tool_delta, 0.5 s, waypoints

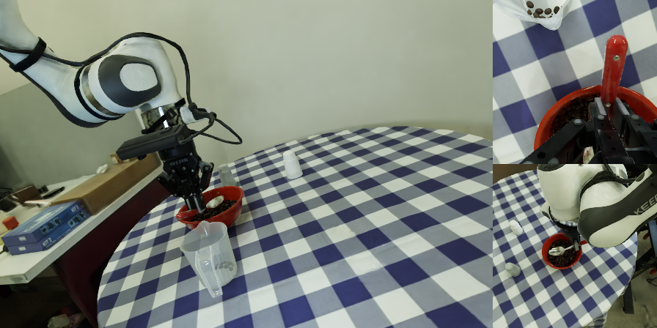R -191 245 578, -4 99 -13, -97 0 26, 14. Camera 326, -10 31 95, 95 31 0

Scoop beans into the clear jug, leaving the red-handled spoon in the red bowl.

R499501513500496498486
